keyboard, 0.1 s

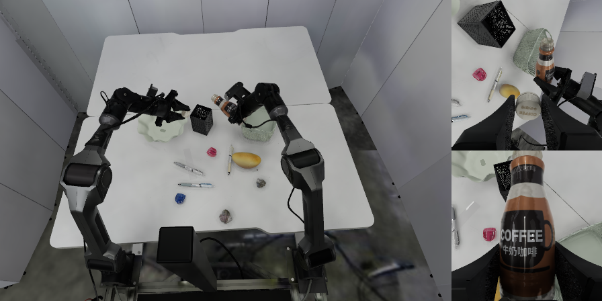R 30 783 634, -42 86 29, 61 3 79, 56. L -156 705 585, 74 60 29, 52 -80 30, 30. Camera 963, -1 86 52, 100 1 0

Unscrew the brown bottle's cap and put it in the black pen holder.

R> d5 f2 w2 k1 e3 x41 L> d1 r1 w4 i3 e1 j3 x30
